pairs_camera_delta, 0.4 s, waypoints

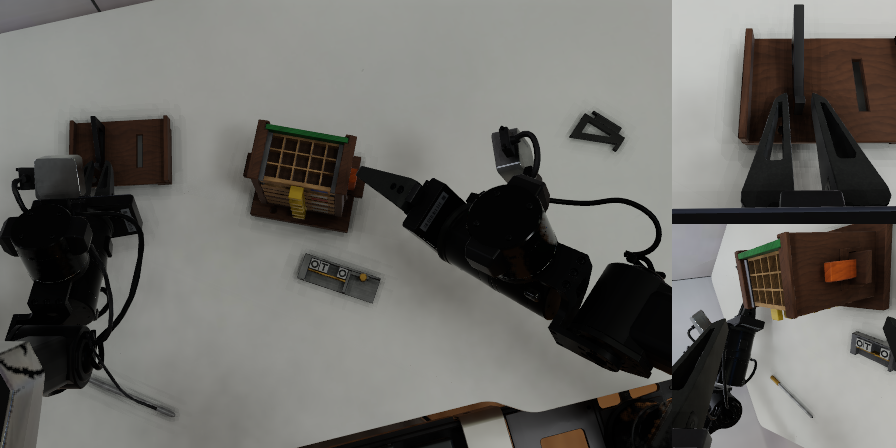R 57 -27 709, -65 -40 65, 54 37 76, 96. L -275 -61 839, -5 -75 66, 100 -6 1, 17. Camera 839, 0 -20 -98

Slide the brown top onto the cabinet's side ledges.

R: position x=+0 y=+0 z=+1 rotation rx=+0.1 ry=-0.1 rz=+0.2 grip=+1 | L: position x=-1 y=-1 z=+2 rotation rx=-0.1 ry=+0.0 rz=+0.0 grip=-17
